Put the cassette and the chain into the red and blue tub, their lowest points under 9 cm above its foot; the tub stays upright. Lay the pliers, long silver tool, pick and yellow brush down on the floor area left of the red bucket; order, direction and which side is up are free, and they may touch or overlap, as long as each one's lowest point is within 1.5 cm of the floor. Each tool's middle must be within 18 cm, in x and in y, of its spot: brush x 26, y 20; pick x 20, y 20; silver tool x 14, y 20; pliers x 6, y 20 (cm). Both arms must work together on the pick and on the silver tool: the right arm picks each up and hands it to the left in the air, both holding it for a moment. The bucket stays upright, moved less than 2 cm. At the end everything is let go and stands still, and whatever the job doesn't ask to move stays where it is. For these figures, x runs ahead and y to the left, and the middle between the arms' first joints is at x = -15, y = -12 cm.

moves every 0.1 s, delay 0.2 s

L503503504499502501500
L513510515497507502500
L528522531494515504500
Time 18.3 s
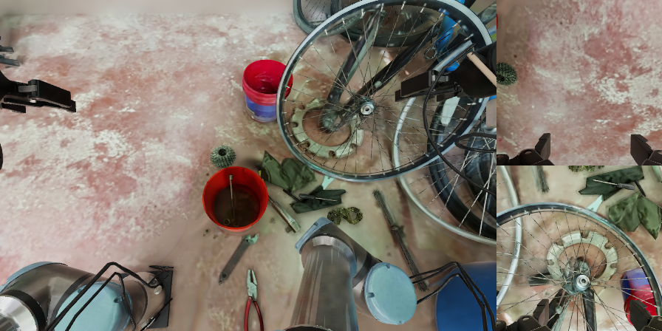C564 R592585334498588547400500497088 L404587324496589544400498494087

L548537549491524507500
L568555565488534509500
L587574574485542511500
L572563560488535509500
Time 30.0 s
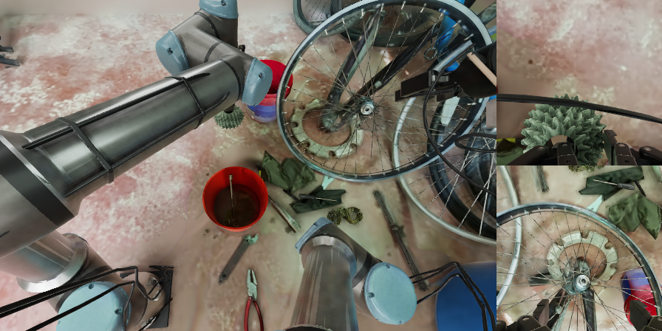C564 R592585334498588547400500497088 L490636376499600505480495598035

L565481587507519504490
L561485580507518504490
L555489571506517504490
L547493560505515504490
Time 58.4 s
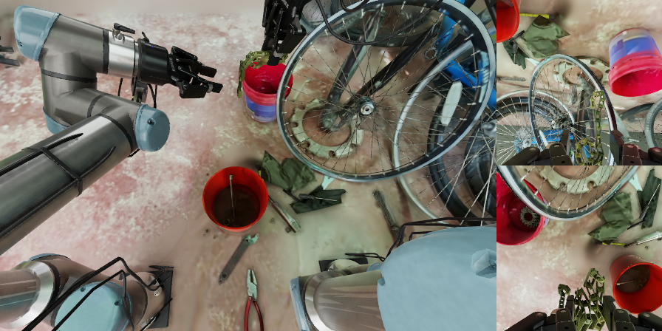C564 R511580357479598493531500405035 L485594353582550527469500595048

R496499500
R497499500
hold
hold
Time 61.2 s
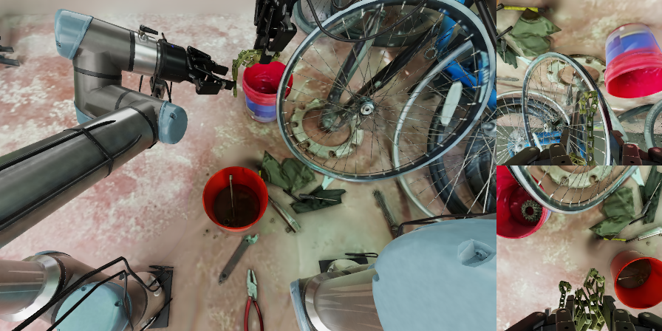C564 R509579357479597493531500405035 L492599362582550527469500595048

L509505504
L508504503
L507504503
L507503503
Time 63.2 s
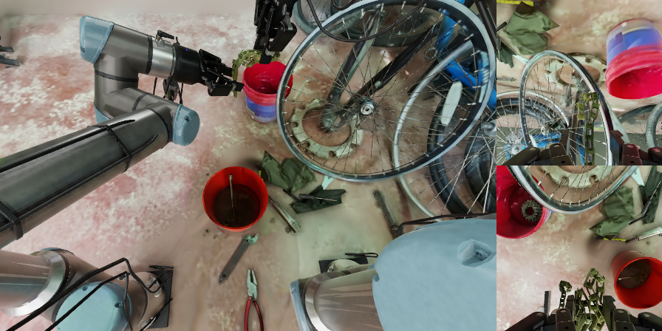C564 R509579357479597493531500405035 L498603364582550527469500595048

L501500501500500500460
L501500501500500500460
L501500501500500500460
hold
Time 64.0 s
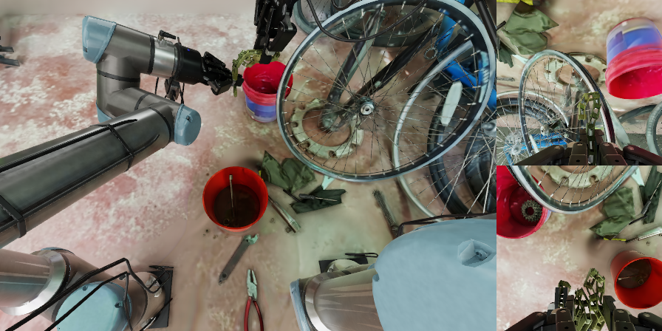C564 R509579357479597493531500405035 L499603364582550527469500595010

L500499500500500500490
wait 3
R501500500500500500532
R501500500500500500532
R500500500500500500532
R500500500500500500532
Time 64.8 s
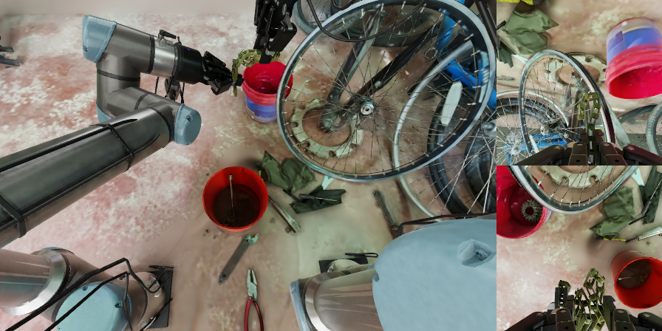C564 R509579357479597493531500405035 L499603365582550527469500595010

R500500500500500500526
R500500500500500500510
hold
hold
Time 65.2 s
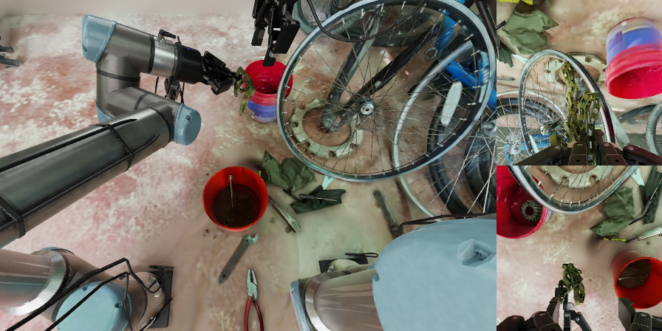C564 R509579357479597493531500405067 L499603365582550527468500595010

hold
hold
hold
hold
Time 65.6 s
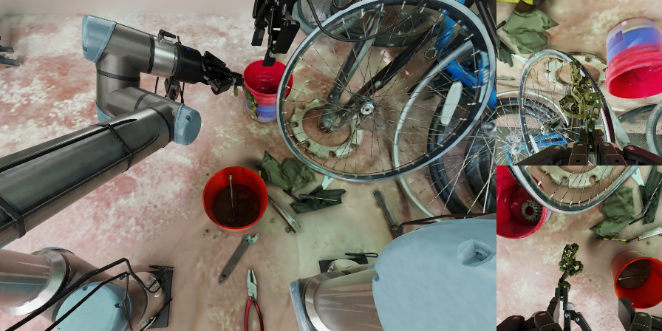C564 R509579357479597493531500405067 L499602364582550527469500595010

hold
hold
hold
hold
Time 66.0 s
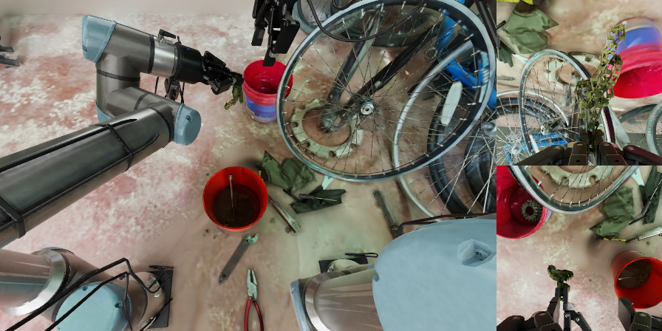C564 R509579357479597493531500405067 L499602364582550527469500595010

hold
R501497500
R502494500
R503488500
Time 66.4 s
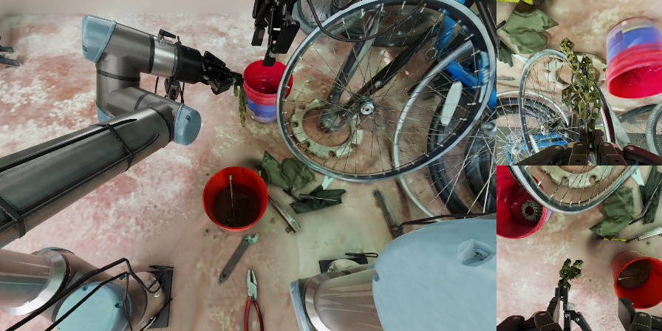C564 R509579357479597493531500405067 L499602364582550527469500595010

R504484501
R504480502
R505479502
R505478502500500500471
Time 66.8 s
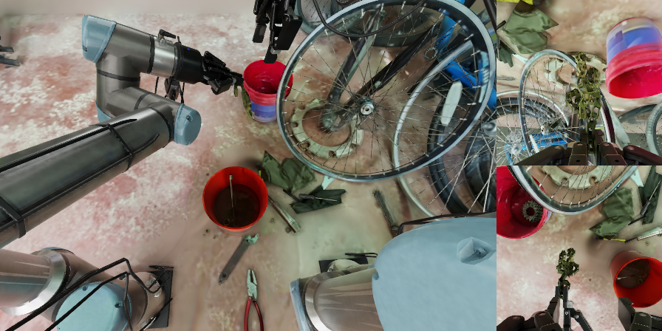C564 R510576357479597493531500405067 L499603365582550527469500595010

R505477502500500500471
R505480502500500500471
R504483502
R503488502500500500484
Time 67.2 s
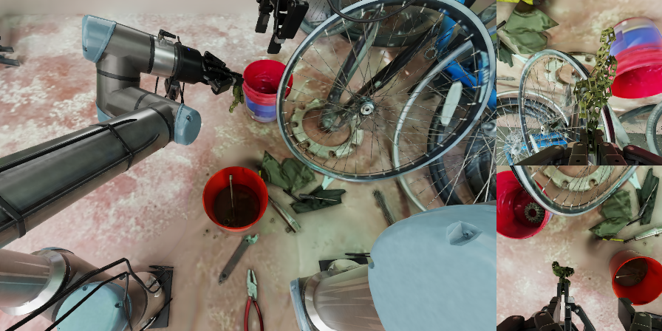C564 R511571357479597493531500405053 L499603365582550527469500595010

R502493502
R501496501
hold
hold
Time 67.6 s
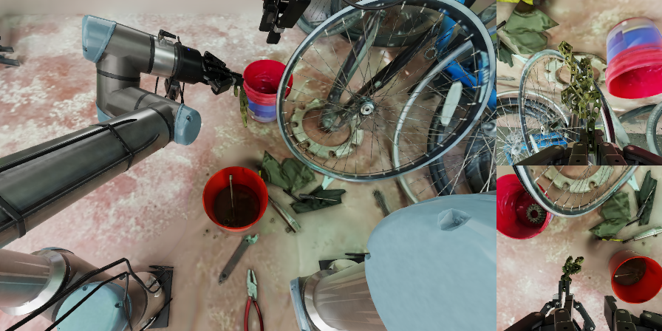C564 R512568357479597493531500405038 L499603364582550527469500595010

hold
hold
hold
hold
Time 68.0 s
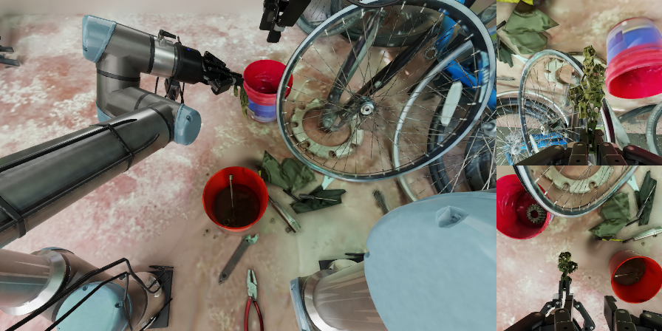C564 R512567357479597493531500405038 L499603364582550527469500595010

hold
hold
hold
R501502500500501500500
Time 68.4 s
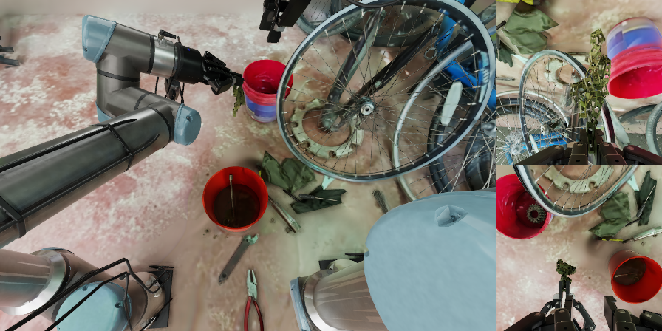C564 R512568357479597493531500405038 L499603364582550527469500595010

R503506498500503499500
R506512496499506499500
R511519492499509499500
R515527488498513499500
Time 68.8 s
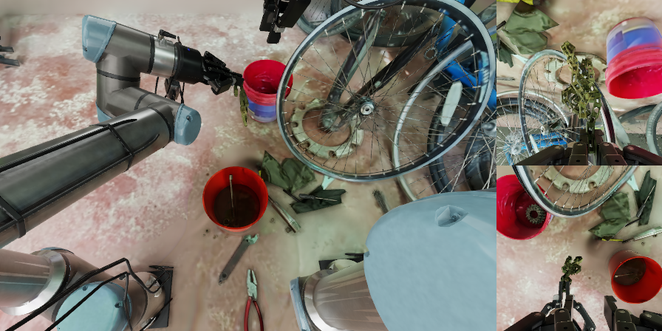C564 R512569357479597493530500405038 L499603364582550527469500595010

R520537483497517498500
R524547477497520498500
R527557471496524498500
R530566465496526497500
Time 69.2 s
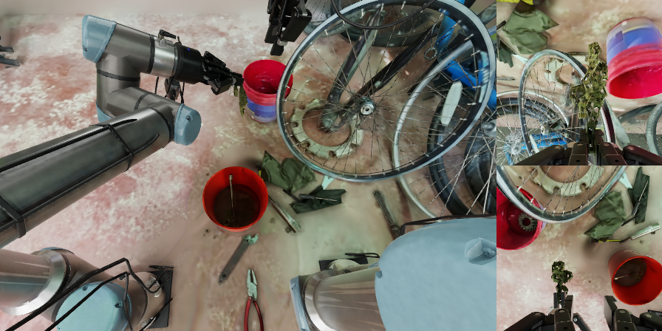C564 R516576354479598493519497402038 L499603364582550527469500595010

R532575459496529497500
R533583452496530497500
R533591445495532497500
R532598439495533497500
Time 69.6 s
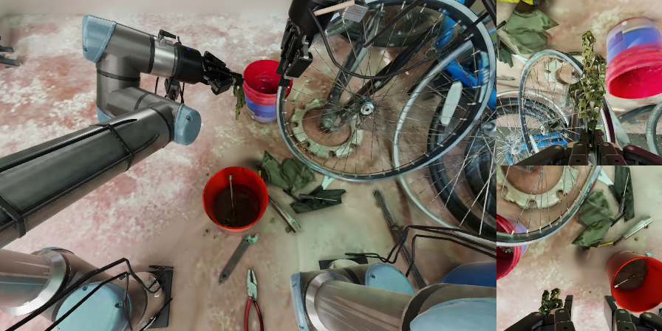C564 R523592346480598494497494400038 L499603364582550527469500595010

R531603434495534497500
R529607430495534497500
R521582445497526498500
R519583443497525498500
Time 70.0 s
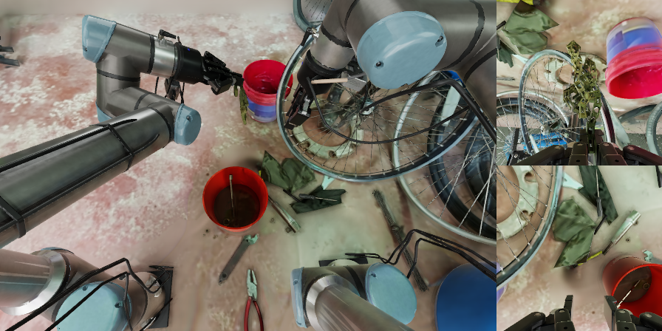C564 R531616332481598495469490405038 L499603364582550527469500595010

R517585440497525498500
R517591435496526498500
R515595431496527498500
R513593431496527498500
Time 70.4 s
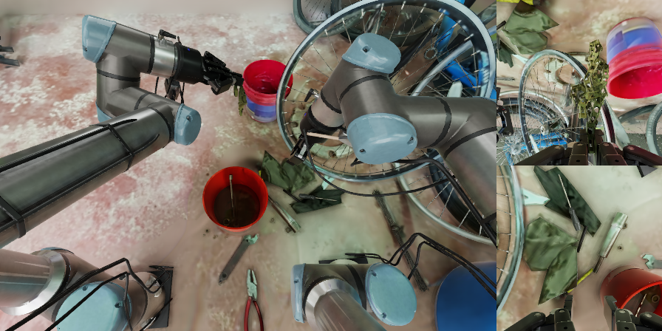C564 R536636317482598497450488414038 L499603364582550527469500595010

R511588434497525498500
R509579440497523499500
R506568448498519499500
R504555457498515499500
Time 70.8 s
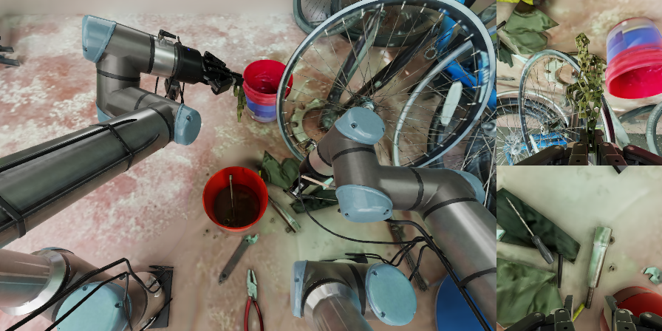C564 R539658301483599497432486428038 L499603364582550527469500595010

R503540469499511499500
R502525480499507499500
R501514489500504500500
R501507495
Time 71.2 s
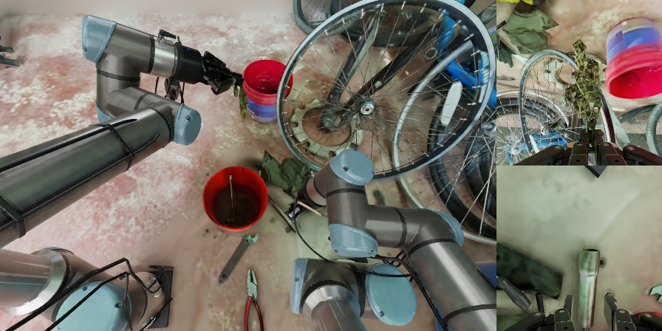C564 R540671291484599498424486437038 L499603364582550527469500595010

R500503498
hold
hold
hold
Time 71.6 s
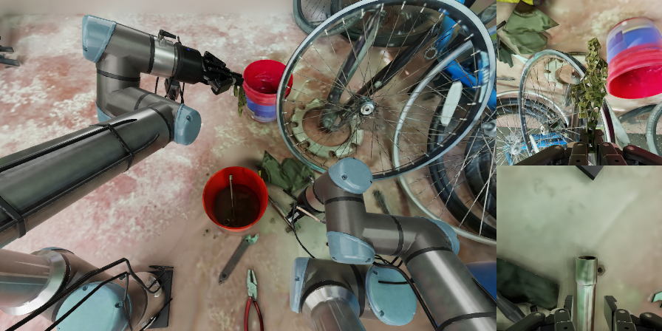C564 R541673290484599498423486438038 L499603364582550527469500595010

hold
hold
hold
L500500502
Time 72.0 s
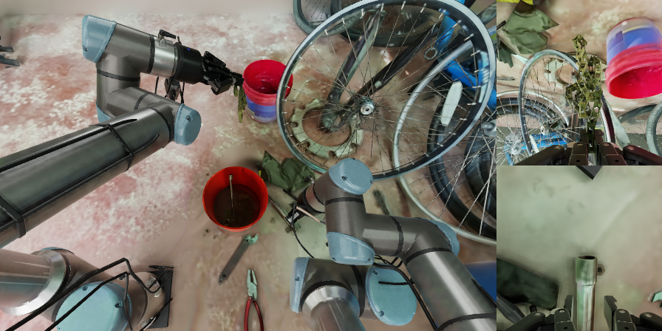C564 R541673290483599498423486438038 L499603364582550527469500595010

L503501508499500502490
L507501518499500504490
L511502529498499507490
L516503541498499510490
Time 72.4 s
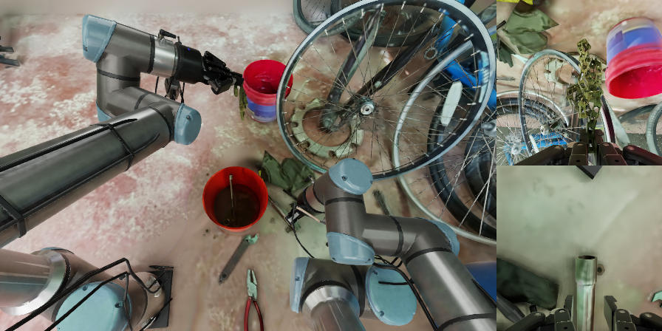C564 R540673290483599498423486438038 L499603365582551527469500595010

L520504550497499513490
L523504558497499516490
L525505563496500519490
L526506565496500522490
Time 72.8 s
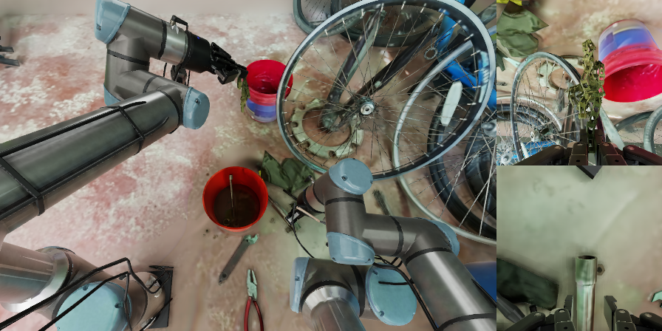C564 R541673290483599498423486438038 L503603376577558527468499595010

L526507565496501524490
L525508562496503526490
L523508557496504527490
L520508551495505528490
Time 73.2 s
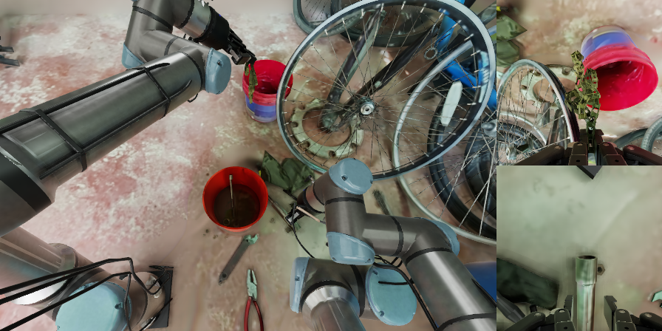C564 R541673290483599498423486438038 L509605392565572524468496595010

L517507544495506529490
L513506537495507529490
L509505530495509529490
L505504523495510528490
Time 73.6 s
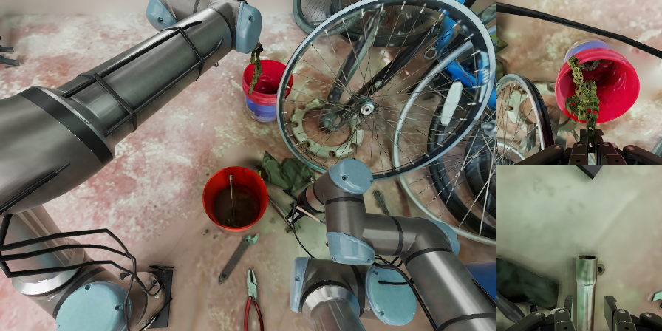C564 R541673290483599498423486438038 L513606404547586519473494596010

L501503516496510527490
L498502511496510526490
L496501506496510524490
L494500503496509521490
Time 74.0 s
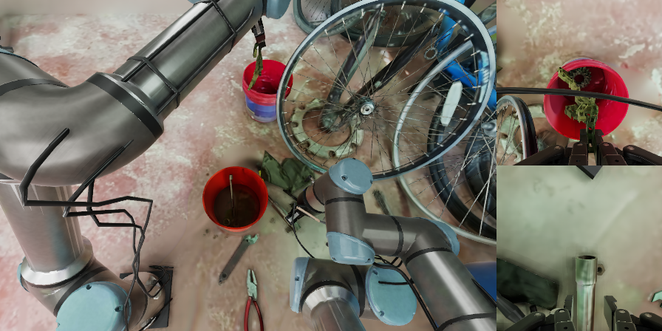C564 R541673290483599498423486438038 L515607409527595512483492598010

L494500501496508518490
L494500499497507514490
L495500499498505510490
L497500499499504507490
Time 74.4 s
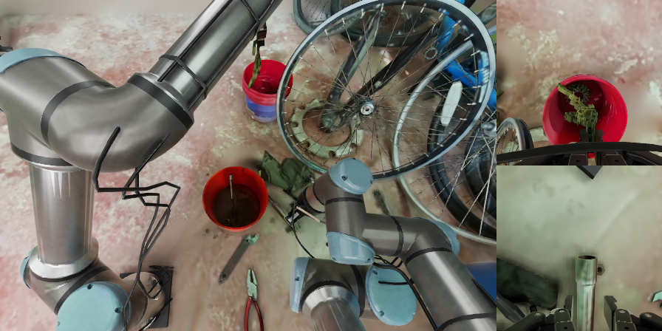C564 R541673290483599498423486438038 L513607410512599508491493599010

L498501499499502504490
hold
hold
hold
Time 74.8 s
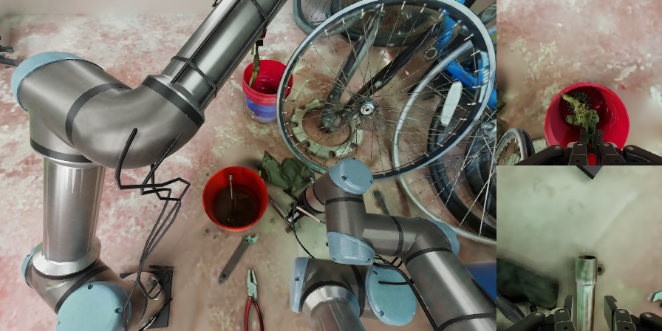C564 R541673290483599498423486438038 L512607410507600506494494600010

hold
hold
hold
hold
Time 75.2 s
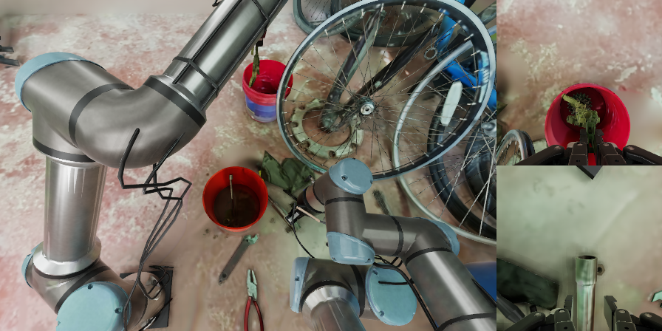C564 R541673290483599498423486438038 L512607410506600506494494600010

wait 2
L503500501
L505501503
L510503505
L514505507
L513504506
L514505507
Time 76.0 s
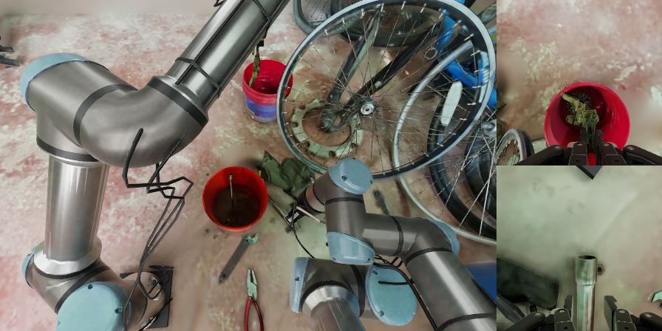C564 R541673290483599498423486438038 L514608411506600506494494600010

L516506508
L512505506
L512509506
L511512506
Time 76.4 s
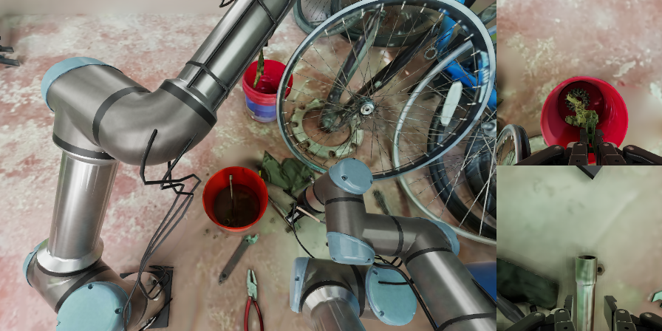C564 R541673290483599498423486438038 L517609413506600506494494600010

L509517505
L507520504
L505517503
L503519501
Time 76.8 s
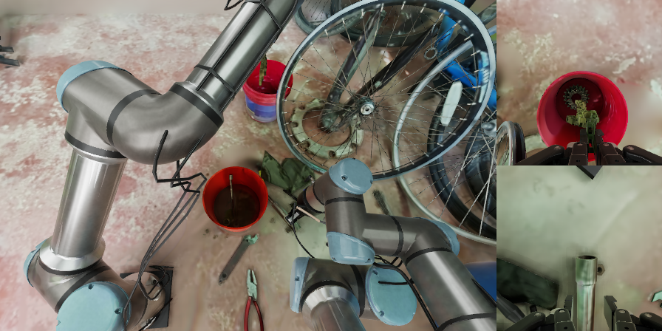C564 R541673290483599498423486438038 L520612414506600506494494600010

L501519501
L500514500
L500514500
L500516500
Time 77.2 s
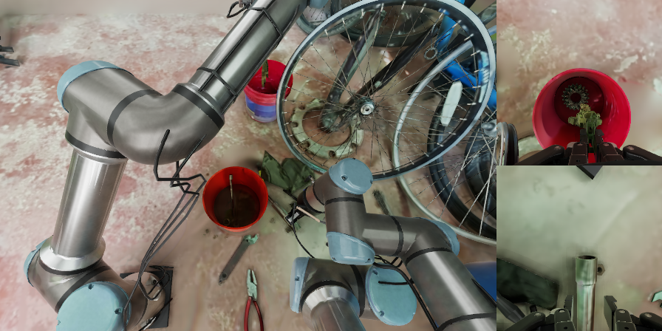C564 R541673290483599498423486438038 L521617414506600506494495600010

L500513500
L500515500
L500516500
L500513500
